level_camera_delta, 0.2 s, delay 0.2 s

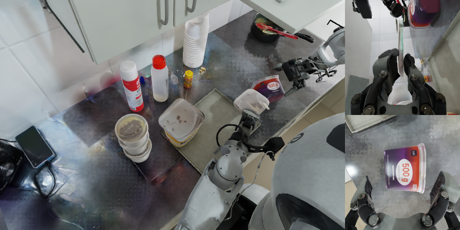R 434 712 586, -60 80 0, -29 -21 93, 112. L 279 672 414, 49 10 87, -8 99 -7, 8. Camera 820, 1 85 52, 100 -1 0

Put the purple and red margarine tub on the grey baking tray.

R487527507503502490508 L500500500500500500494
